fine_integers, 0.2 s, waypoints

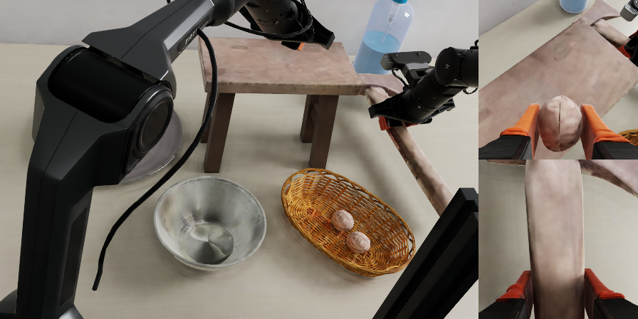R 466 -275 57, 43 3 -90, 14 -99 3, 38. L 415 -12 268, 52 -46 -72, -64 -76 3, 31. Camera -263 201 704, 68 -18 -71, -11 -98 14
46598,-27531,5749,-30528,-2263,-6960,3794,41545,-1199,26782,25264,-9069,9964,3102

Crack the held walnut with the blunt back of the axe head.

48968,-27533,4722,-30063,-1336,-8307,0,41630,-1493,28637,24816,-8867,10532,2491
